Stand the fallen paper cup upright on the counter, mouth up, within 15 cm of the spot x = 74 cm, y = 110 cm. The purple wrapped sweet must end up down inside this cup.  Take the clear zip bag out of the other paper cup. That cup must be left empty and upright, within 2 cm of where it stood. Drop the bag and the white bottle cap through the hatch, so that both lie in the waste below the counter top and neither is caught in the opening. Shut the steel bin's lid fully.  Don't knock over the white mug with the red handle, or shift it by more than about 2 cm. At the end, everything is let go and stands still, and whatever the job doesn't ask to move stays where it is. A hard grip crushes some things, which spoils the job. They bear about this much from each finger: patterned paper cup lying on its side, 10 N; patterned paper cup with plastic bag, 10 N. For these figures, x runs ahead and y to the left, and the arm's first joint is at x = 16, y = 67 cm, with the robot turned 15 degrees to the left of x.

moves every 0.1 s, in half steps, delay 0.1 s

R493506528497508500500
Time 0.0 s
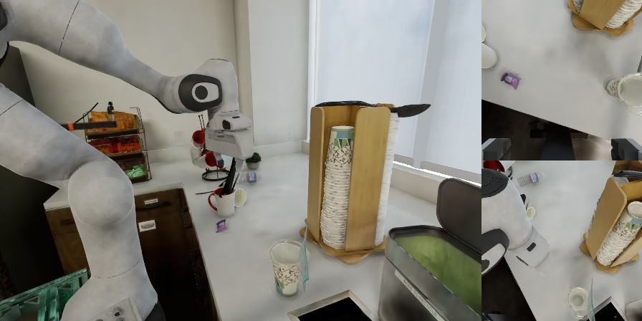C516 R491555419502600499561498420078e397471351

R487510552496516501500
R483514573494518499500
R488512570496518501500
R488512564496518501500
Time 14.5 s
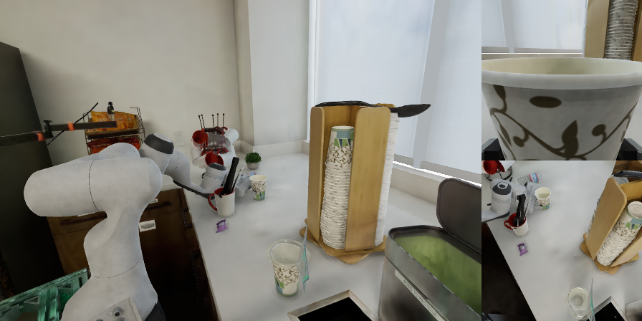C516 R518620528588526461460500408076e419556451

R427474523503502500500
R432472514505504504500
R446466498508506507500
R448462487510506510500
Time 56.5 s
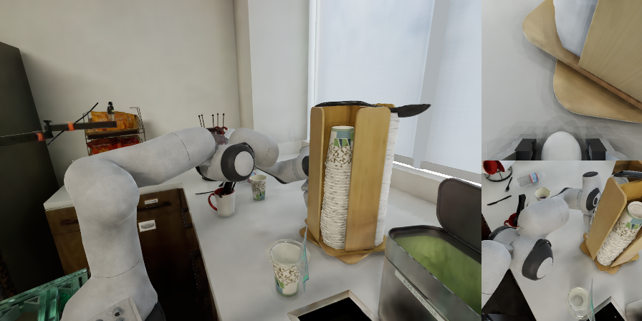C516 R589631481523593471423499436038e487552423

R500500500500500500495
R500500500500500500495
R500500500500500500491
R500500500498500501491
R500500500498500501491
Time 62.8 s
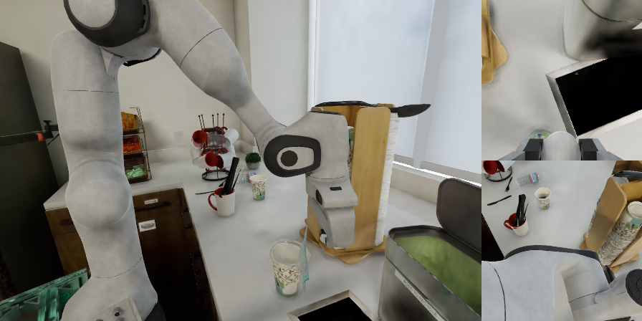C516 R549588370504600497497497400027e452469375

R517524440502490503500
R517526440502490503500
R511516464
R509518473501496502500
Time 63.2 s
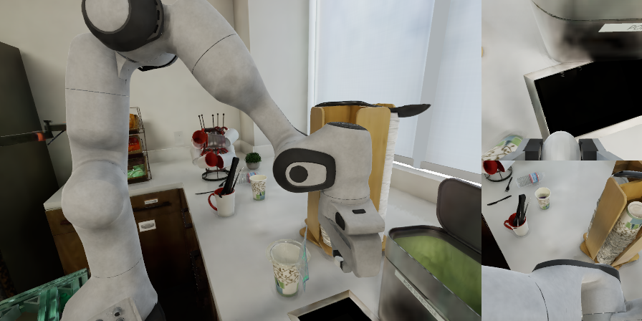C516 R552593357502600498504498400027e459471375

R506520478
R508526464501496502500
R507516477
R506514495
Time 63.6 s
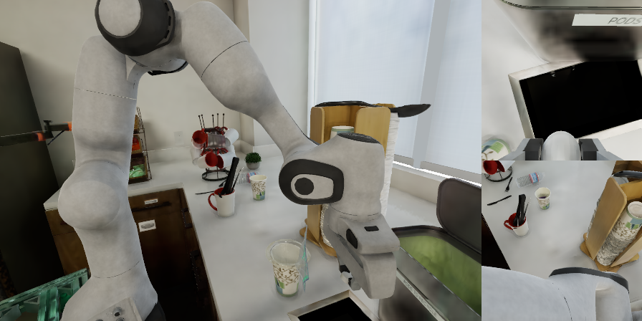C516 R554597351500600498506498400027e463474376

R503518500
R502524493
R502518493503498500500
R503512498
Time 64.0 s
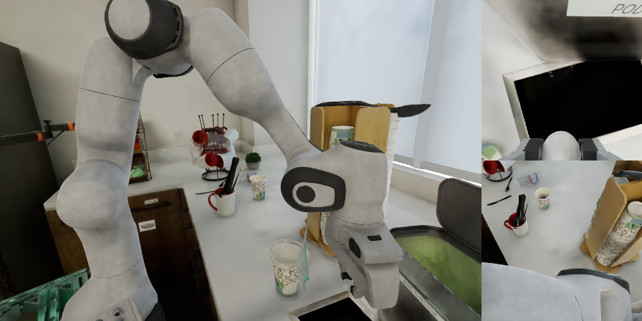C516 R554600350500600499507499400027e466476376

R503512498
R500516497
R502514499
R502508499
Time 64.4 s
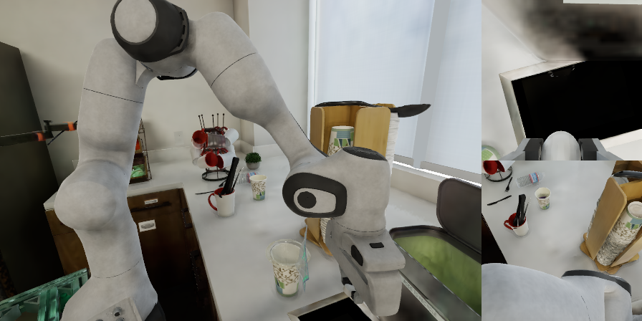C516 R554603350500600499508499400027e468477376

hold
hold
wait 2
R500500500500500500519
R500500500500500500519
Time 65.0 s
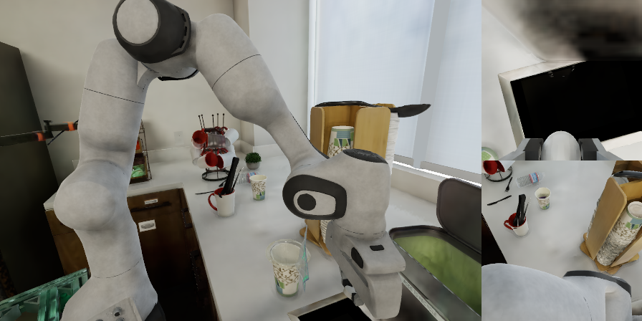C516 R554603350500600500508500400030e469477376

R500500500500500500513
hold
hold
hold
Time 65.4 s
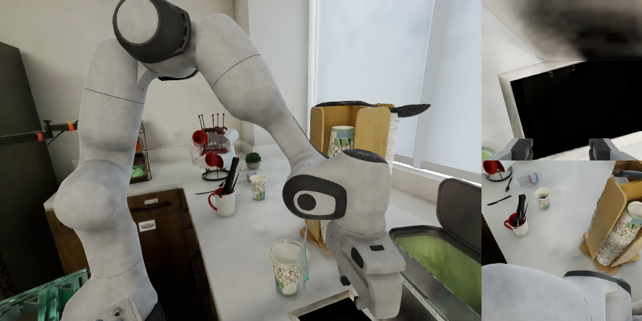C516 R554603350500600500508500400043e469477376

hold
hold
R502460496
R504422495
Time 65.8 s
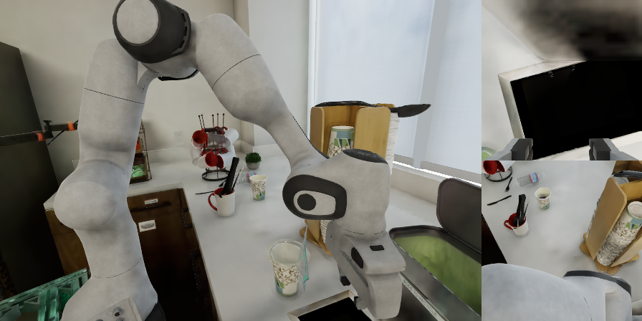C516 R555603350500600500508500400043e468476376

R504390489
R504394485
R510406477
R513406475
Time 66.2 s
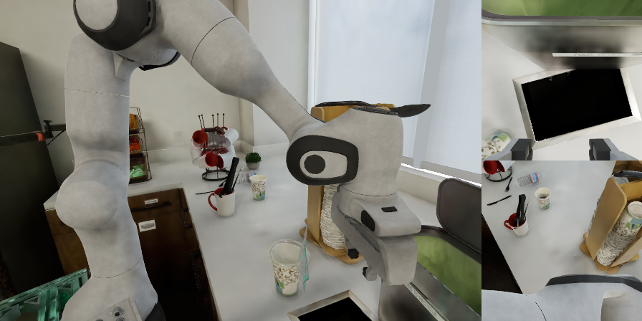C516 R556583347501600500508500400043e457471372

R515402471
R516404468
R519410463
R523412460
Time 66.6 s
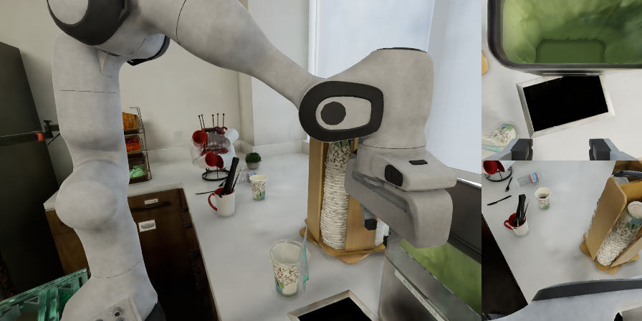C516 R560563341501600500508500400043e452468369

R521420462
R519430466
R511468482
R504494495
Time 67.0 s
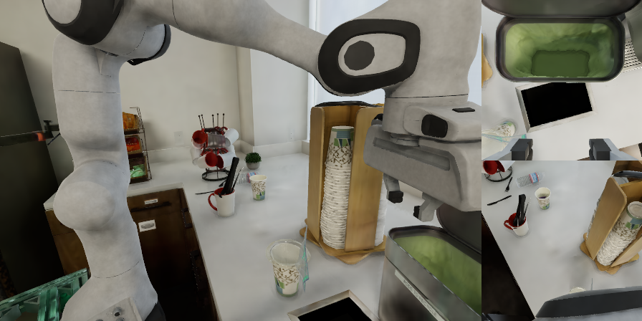C516 R565547333501600500508500400043e452468368

R497508502
hold
hold
hold
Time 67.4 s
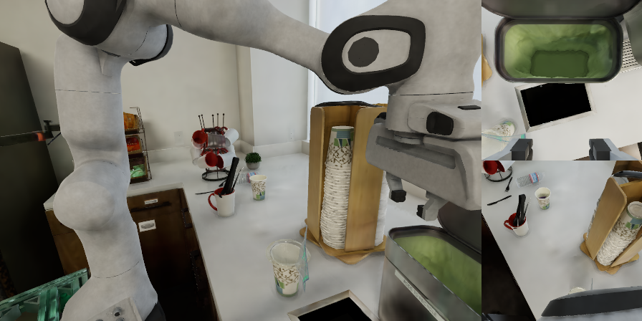C516 R565547333500600500508500400044e453469368

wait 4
R524490509
R550478517
R569472525
R568476524
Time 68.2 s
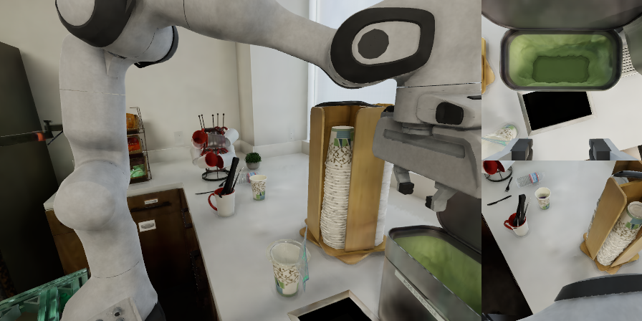C516 R571544336500600499508499400044e457470369

R563478517
R564478514
R566482515
R570486517
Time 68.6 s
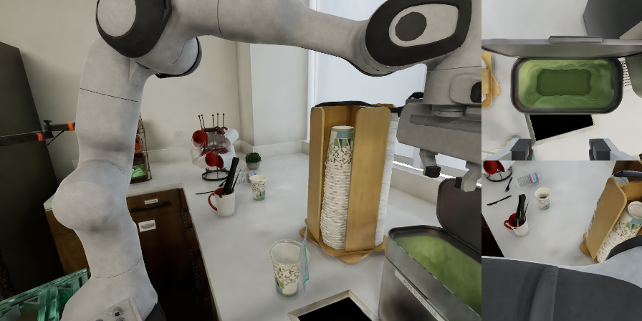C516 R584540340500600499507499400043e468477372

R570490512
R570492510
R572494506
R573496507
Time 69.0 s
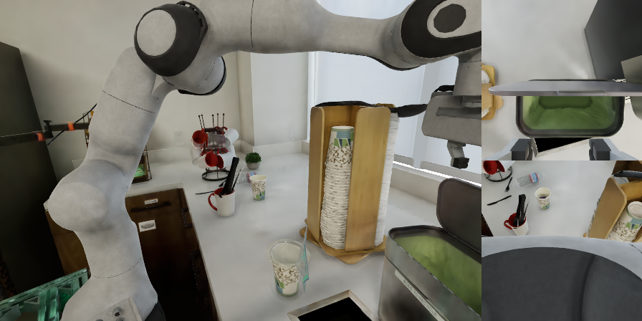C516 R597538343500600499508499400043e481487372

R574500504
R565500503
R544500502
R537506502500500497500
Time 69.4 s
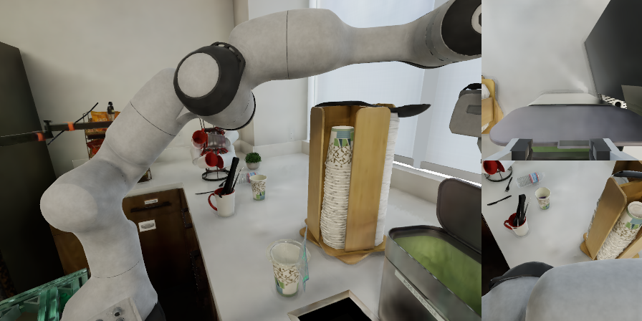C516 R611538344500600499508499400043e495505367

R525508503501500494500
R514508502
Re504514489
R499496498e501510492
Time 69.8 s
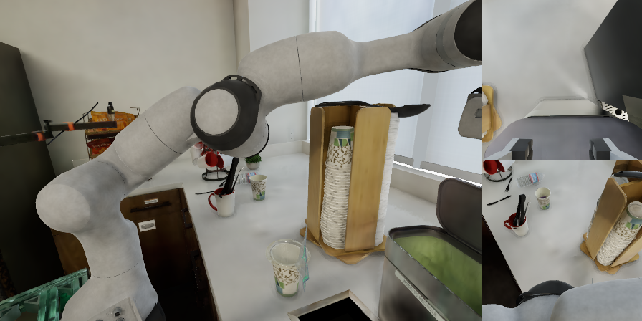C516 R615539344502600499507499400043e500517362

Re504512492
R503506500
hold
R498496504
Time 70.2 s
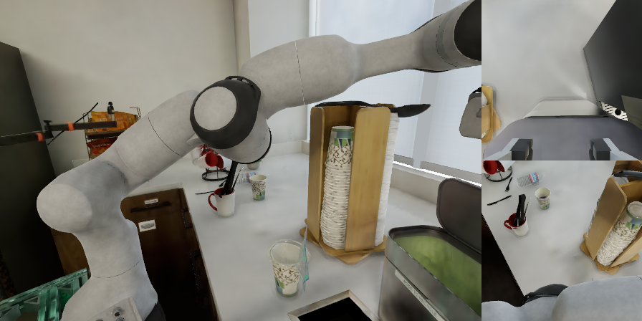C516 R615539343502600499507499400043e501518361

R499502506
R502504503
hold
hold
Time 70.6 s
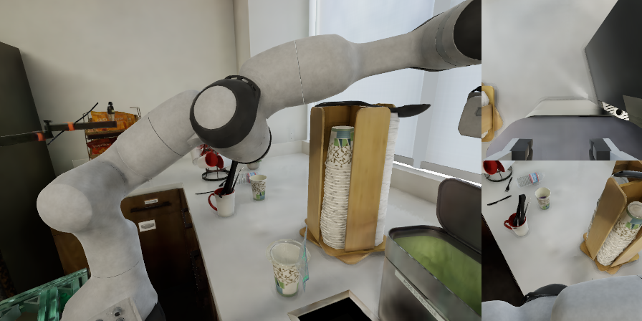C516 R615539344502600499507499400043e501518361

hold
hold
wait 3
R507514502500500497500
R508528501501500492500
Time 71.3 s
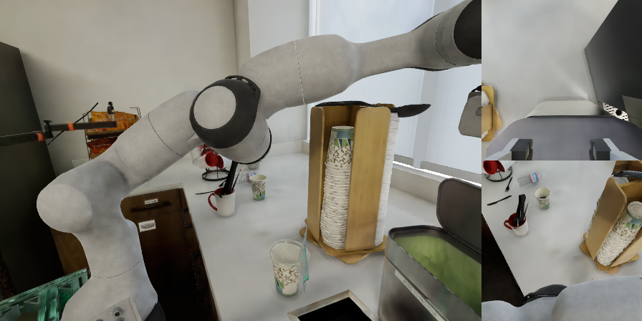C516 R615539344502600500508499400043e500517362

R516550501502502486500e462404579
R498564501503502488500e454396585
R483574500501500492500e461422565
R459550496
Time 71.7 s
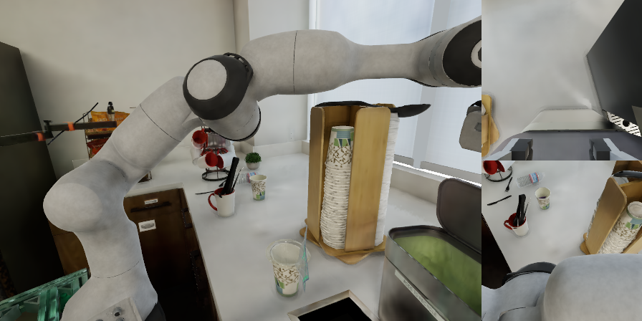C516 R617548344509600501507501400044e495506371

R440510497
R423492498501498504500
R423508498500498507500
R435532497497500510500
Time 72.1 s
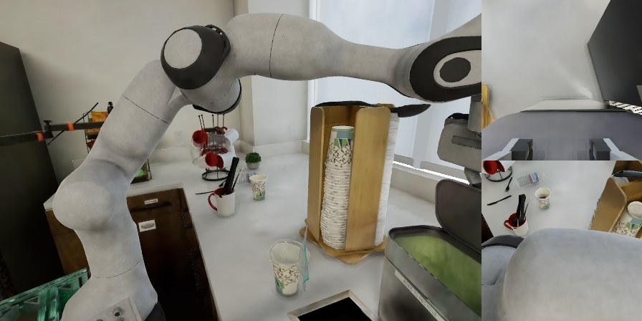C516 R605551343508600502507501400044e486493378

R439536499496500508500
R441540502498500507500
R444544499499498506500
R454556499499498506500
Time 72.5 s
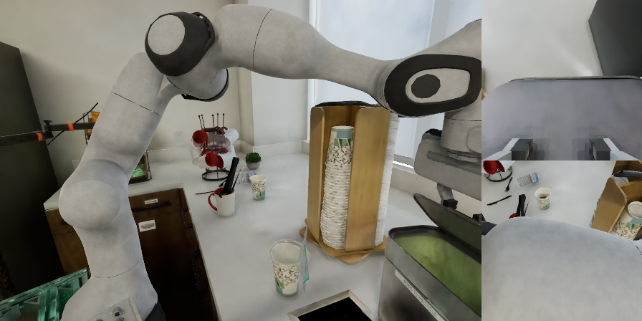C516 R593559342502600500506500400044e480486380

R460558500
R472550503
R480540503498498501500
R488532504
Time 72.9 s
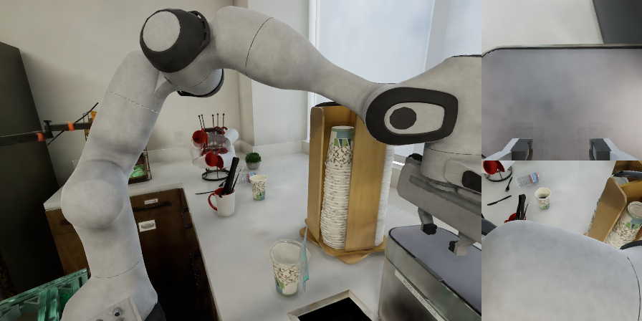C516 R586569341500600500507500400044e478485381

R492534503
R492530503
R491522504
R487476502
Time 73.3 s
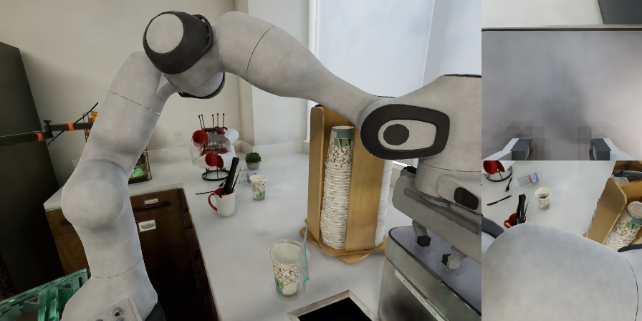C516 R585575341499600499507499400044e478485382

R482440503
R484446505
R489484506e486486488
R498518504e504502495
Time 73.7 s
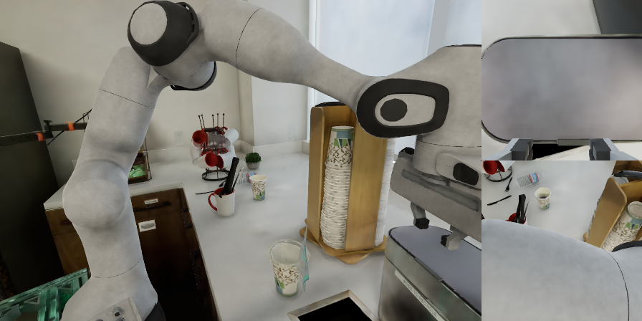C516 R582566341500600501507501400044e474481380

R501512504
hold
R498500504
R497502502
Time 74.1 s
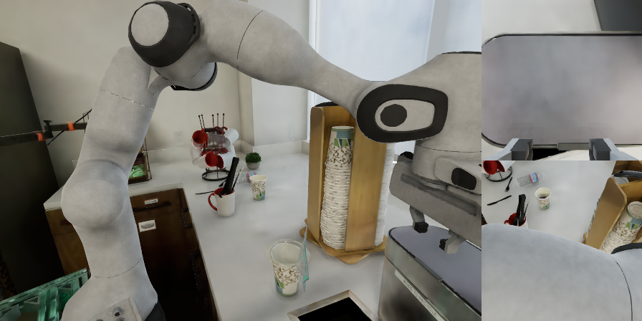C516 R583568341500600500507500400044e474481380

hold
hold
hold
R485506516498488504500
R470512533495476506500
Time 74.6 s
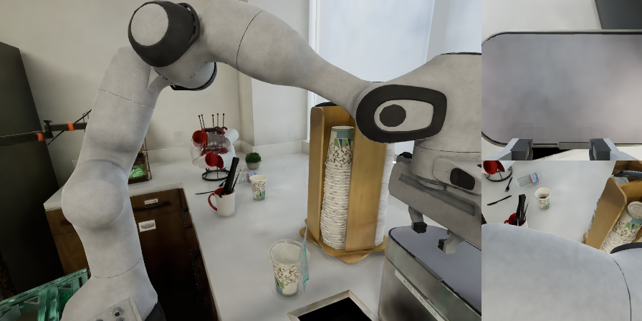C516 R582568342499600499509499400044e473481380

R458516547492470509500
R457514545492468509500
R456516541492466509500
R456514541492466509500
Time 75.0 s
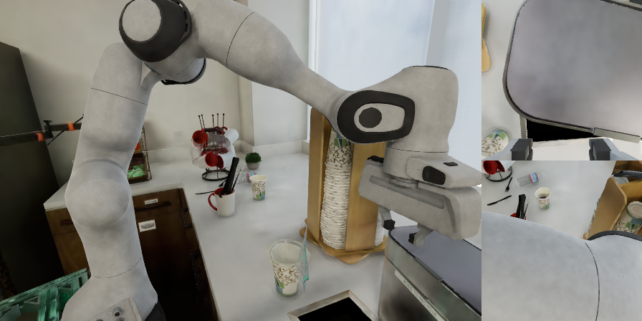C516 R574571351493600493532496405044e468477382

R455516544492468509500
R455514544492468509500
R459514541492466509500
R457516543492466509500
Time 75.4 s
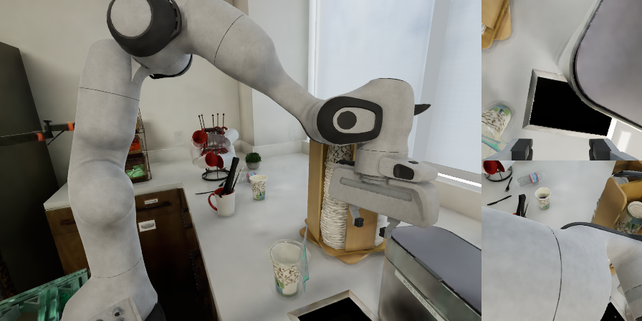C516 R565574360489598485555493417044e462474382

R457516543492468509500
R457516543493468508500
R457514543494466509500
R457514543492466509500
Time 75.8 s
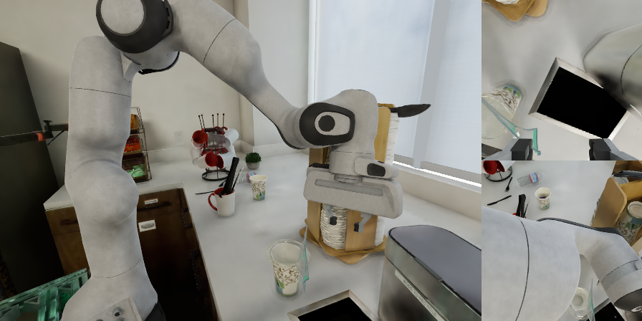C516 R556578370487596476575494434044e457471382

R457514543492468509500
R459514541492468509500
R476508521496482505500
R480506517495484504500
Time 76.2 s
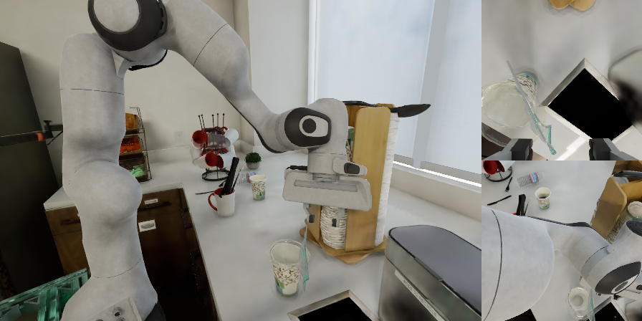C516 R547581379488594468588496453044e452469382

R480506520496482505500
R473508528494482505500
R483506518497488502500
R489502508497490502500
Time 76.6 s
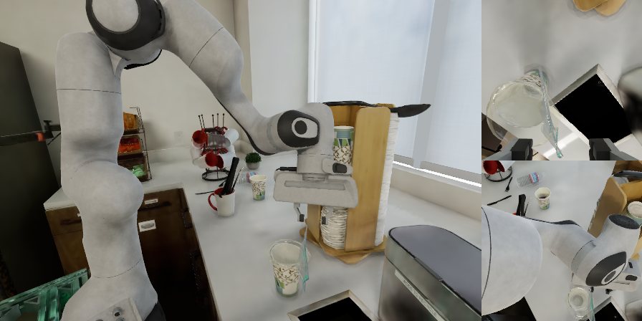C516 R543582384489593464594497465044e451469382

R489502508498492504500
R488504511497492502500
R490504510498494501500
R490502507498492501500
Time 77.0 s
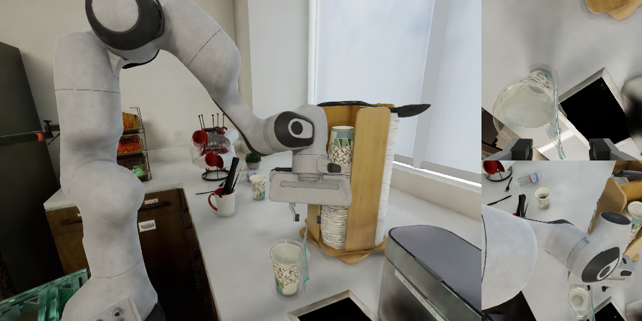C516 R541583386490592462596499471044e450469382

R490502507500492503500
R492502509498494501500
R495502504
hold
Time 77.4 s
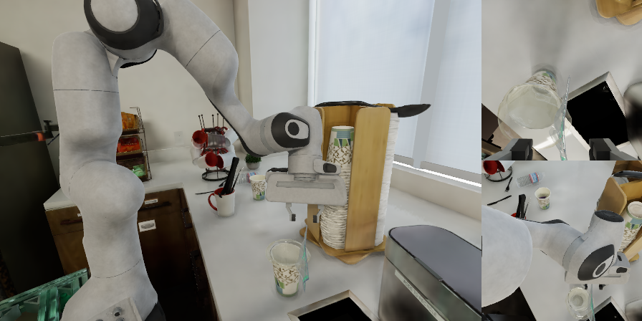C516 R539584388491591460597500476044e449468382

hold
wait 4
R498518494498498501500
R493538488
R494548485500496500500
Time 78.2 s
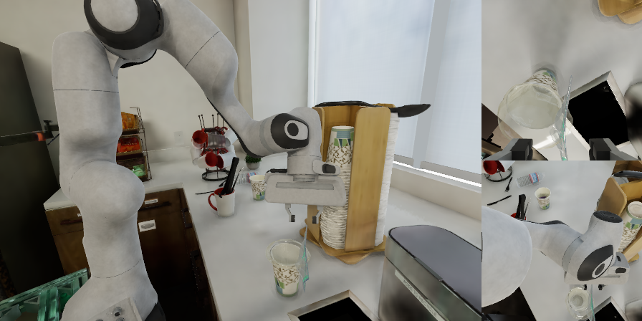C516 R538585387490591460597500476044e449468382

R496540488
R498526491
R498514494
R499516496
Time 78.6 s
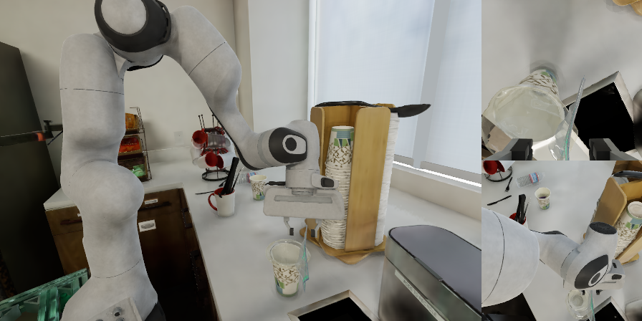C516 R537592384491591460597499478044e452470384

R499514496
R500518493
R500516493
R499514496
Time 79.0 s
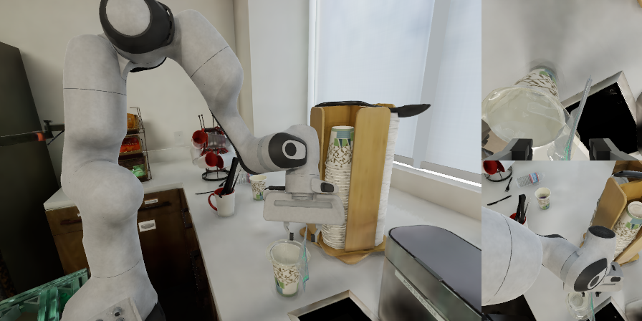C516 R537595383491591459597499478044e453470386

R499516496
R500514497
R500508497501500502495
R500500500501500502495
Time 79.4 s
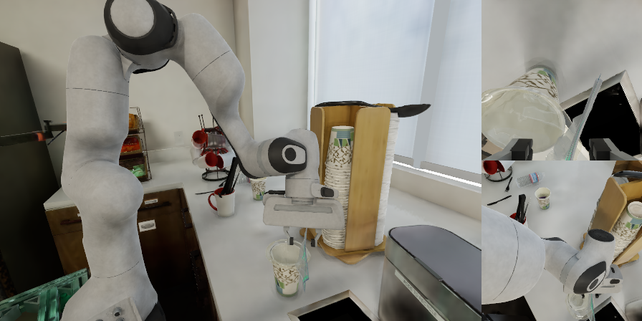C516 R537598382491591459598499478043e455471387

R500500500501500502495
R501500502500500500495
R501500502500500500495
R500500500500500500495
